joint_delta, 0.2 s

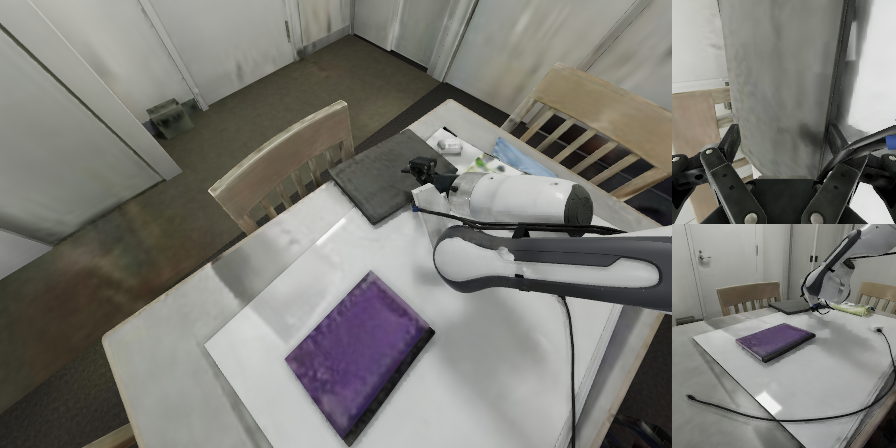R joints -22 61 14 -90 17 198 57, 806 -187 48, 72 -13 -69, -69 5 -73, 88. Camera 655 194 544, 34 -29 -89, -65 -76 0

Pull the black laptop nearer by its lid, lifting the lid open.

R508508493523505486503501
